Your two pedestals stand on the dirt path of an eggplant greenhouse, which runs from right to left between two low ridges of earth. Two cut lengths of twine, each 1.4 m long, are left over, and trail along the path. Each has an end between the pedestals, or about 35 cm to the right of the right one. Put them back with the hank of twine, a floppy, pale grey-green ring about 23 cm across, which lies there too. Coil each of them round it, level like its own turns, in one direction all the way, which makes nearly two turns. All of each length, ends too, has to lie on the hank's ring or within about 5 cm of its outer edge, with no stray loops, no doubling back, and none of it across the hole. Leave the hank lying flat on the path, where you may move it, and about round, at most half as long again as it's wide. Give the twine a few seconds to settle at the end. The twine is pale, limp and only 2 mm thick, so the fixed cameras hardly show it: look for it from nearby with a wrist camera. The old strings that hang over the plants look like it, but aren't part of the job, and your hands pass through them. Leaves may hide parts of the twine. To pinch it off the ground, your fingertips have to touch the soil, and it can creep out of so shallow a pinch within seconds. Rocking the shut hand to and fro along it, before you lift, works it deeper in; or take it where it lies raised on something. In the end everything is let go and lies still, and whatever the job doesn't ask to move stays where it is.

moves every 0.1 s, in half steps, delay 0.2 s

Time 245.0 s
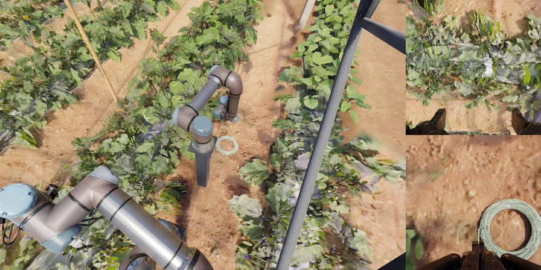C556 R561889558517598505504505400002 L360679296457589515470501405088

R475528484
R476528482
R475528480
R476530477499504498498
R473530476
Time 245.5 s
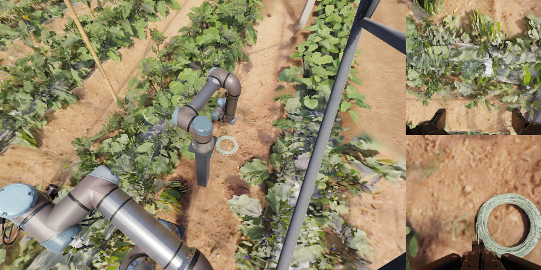C556 R557893555518598505503504400002 L360679296457589515470501405088

R473532474
R473532474
R475532473499504498498
R479528478
R480528476
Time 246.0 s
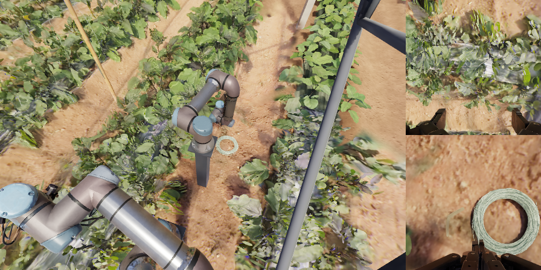C556 R553898551519598504501504400002 L360679296457589515470501405088

R482528475
R483530472499504498498
R481530469
R481532469
R481532467499504496498
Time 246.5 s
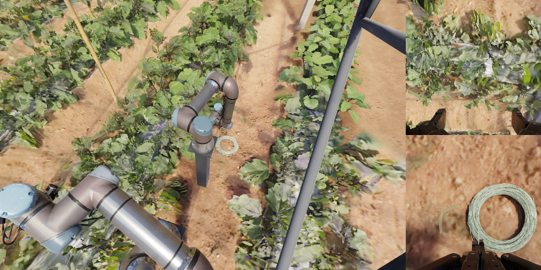C556 R550902548520598504500504400002 L360679296457589515470501405088

R481532467
R483528472
R487528473499504498498
R488528470
R490528469499504498498
